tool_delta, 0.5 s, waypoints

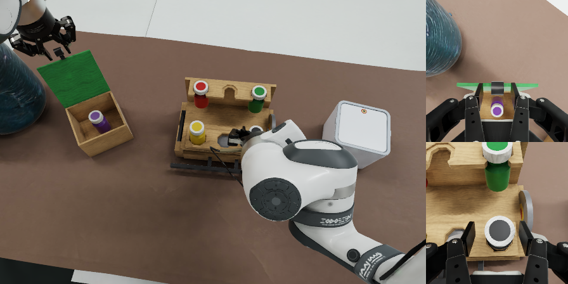R 119 628 325, 7 72 69, 99 1 -12, 58. L -383 532 498, -13 97 23, 88 0 48, 45. Camera 777, 1 91 42, 100 -1 0

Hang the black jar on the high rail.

R503502499500501500501 L500500500500500500499
